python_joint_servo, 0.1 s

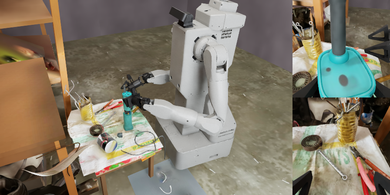R joints 31 -3 -3 126 -4 -27 0, 443 -251 203, 93 -2 -37, -2 -100 -1, 87. L joints 0 22 -23 -115 10 28 43, 476 -38 281, 34 -90 -28, -94 -35 1, 57. Camera 821 1257 1197, -29 -77 -56, -94 35 0
right.servo_j([0.539, -0.044, -0.051, 2.204, -0.074, -0.474, -0.001])
right.gripper.move(0.087)
left.servo_j([0.005, 0.388, -0.396, -2.004, 0.169, 0.483, 0.754])
left.gripper.move(0.057)

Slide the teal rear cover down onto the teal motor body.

left.servo_j([0.021, 0.381, -0.413, -1.993, 0.167, 0.468, 0.767])
left.gripper.move(0.016)
